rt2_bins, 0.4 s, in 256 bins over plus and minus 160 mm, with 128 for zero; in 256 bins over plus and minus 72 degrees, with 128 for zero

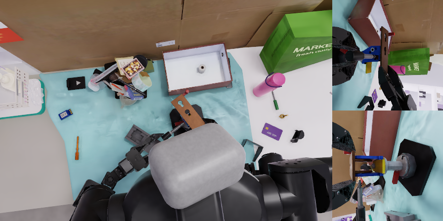R 219 -87 178, 75 43 -50, -50 87 0, 56. L 182 48 160, 51 -83 -24, -85 -52 0, 22. Camera 139 44 1116, 16 -2 -99, -12 -99 0

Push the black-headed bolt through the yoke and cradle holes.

0 127 128 128 128 128 128 212 131 123 130 131 129 126 255
